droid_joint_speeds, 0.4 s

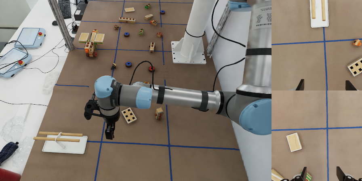R joints 87 -92 96 -90 138 6, 479 -770 211, -2 9 -100, -2 -100 -9, 72. L joints -88 -90 -95 -90 -132 -2, 502 810 245, 1 6 -100, -8 -100 -6, 87. Camera 385 1124 1007, 2 -57 -82, -100 -4 0

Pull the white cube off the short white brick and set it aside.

[-0.44, -0.22, 0.34, 0.54, -0.05, 0.26, 0.48, 0.00, 0.00, 0.00, 0.00, 0.00, 0.00, 0.00]
